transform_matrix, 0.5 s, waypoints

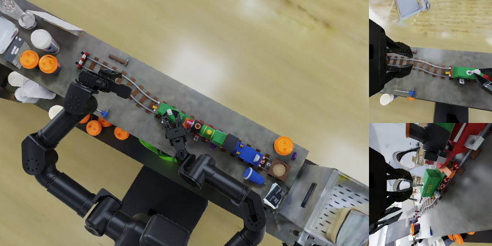R 479 238 147, 56 64 -53, -76 66 -1, 20. L 475 501 187, 26 0 -97, -96 -14 -26, 24. Camera 389 102 1438, 6 4 -100, 52 -85 0
right matrix: -0.344 -0.755 0.557 0.479 -0.406 0.655 0.637 0.238 -0.847 -0.007 -0.532 0.147; gripper: 0.020
left matrix: 0.136 -0.957 0.258 0.475 -0.990 -0.141 -0.001 0.501 0.037 -0.255 -0.966 0.187; gripper: 0.024

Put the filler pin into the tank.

right matrix: -0.350 -0.754 0.556 0.478 -0.404 0.657 0.637 0.238 -0.845 -0.002 -0.534 0.129; gripper: 0.000
left matrix: 0.135 -0.957 0.258 0.475 -0.990 -0.140 0.000 0.501 0.037 -0.256 -0.966 0.187
